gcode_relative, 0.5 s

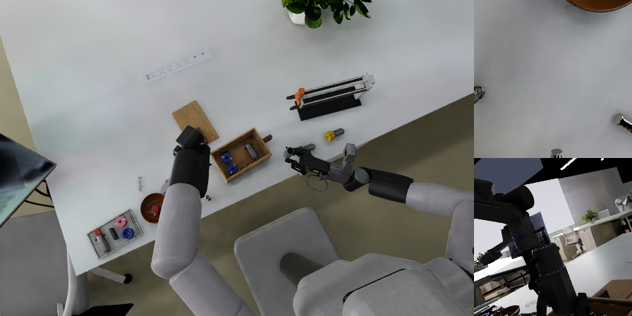R 411 -76 161, 61 74 28, 78 -50 -37, 28. L 530 196 68, 1 -3 -100, 86 51 0, 11. Camera 283 172 1120, 20 -9 -98, -41 -91 0

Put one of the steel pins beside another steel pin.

T1 G91 G1 X0.6 Y-1.1 Z-0.7 A-0.1 B0.2 C-0.1 S12.1
T2 G91 G1 X0.6 Y12.9 Z-30.0 A1.2 B0.4 C-0.6 S0.0
